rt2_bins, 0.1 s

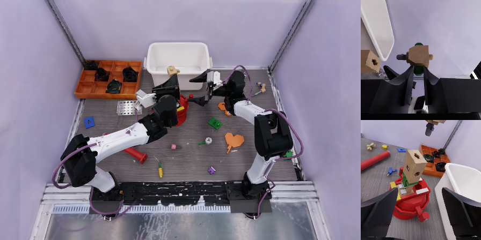R 394 -50 244, 9 99 4, 94 -10 31, 86. L 365 28 350, 99 14 1, -2 2 100, 18. Camera -171 7 968, 49 -1 -87, -1 -100 0

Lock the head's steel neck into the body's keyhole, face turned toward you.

0 128 128 128 128 128 128 1 128 128 126 129 129 128 249
